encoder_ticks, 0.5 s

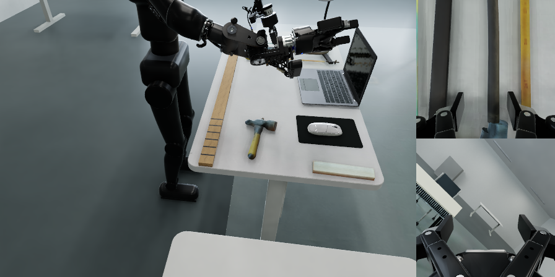R joints 47 -23 54 31 7 27 12, 658 -358 372, 98 13 18, -5 -69 73, 88. L joints -51 19 -21 -44 -98 36 -14, 474 285 48, 37 -8 -92, 1 -100 9, 53. Camera 434 -1277 703, -16 76 -63, 98 19 -2
2584,1785,2661,2399,2128,2357,2181,88,1467,2260,1804,1551,933,2459,1890,53

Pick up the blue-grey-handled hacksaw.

2584,1785,2661,2399,2128,2357,2181,88,1438,2201,1881,1657,906,2431,1946,13
